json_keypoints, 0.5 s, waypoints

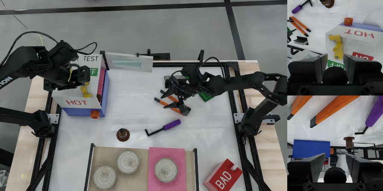R 111 -83 102, -20 84 -51, -97 -23 1, 44. L 101 256 286, 17 -34 -92, -3 94 -35, 29. Camera -304 9 1034, 43 0 -90, -1 -100 -1
{"right": {"points": [135.2, -183.5, 163.3, 142.6, -75.9, 101.6, 80.0, -90.6, 102.0]}, "left": {"points": [80.8, 297.1, 396.5, 100.3, 278.9, 276.9, 101.7, 232.9, 294.2]}}

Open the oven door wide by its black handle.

{"right": {"points": [73.4, -217.2, 118.2, 63.9, -117.7, 44.4, 4.8, -143.8, 45.1]}, "left": {"points": [80.8, 297.2, 396.5, 100.3, 278.8, 277.0, 101.6, 233.2, 294.2]}}
